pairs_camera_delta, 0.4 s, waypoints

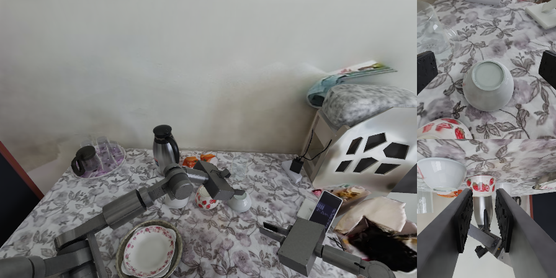R 205 324 718, -69 -4 72, -67 40 -62, 20. L 108 187 830, 70 26 66, 47 53 -71, 94. Base. Camera 798, 0 -79 -61

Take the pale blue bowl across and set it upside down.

R: position x=+0 y=+0 z=+0 grip=+1 | L: position x=-2 y=-2 z=+1 rotation rx=+0.1 ry=-0.2 rz=-0.1 | base forward=+0 left=+0 turn_left=+0.0
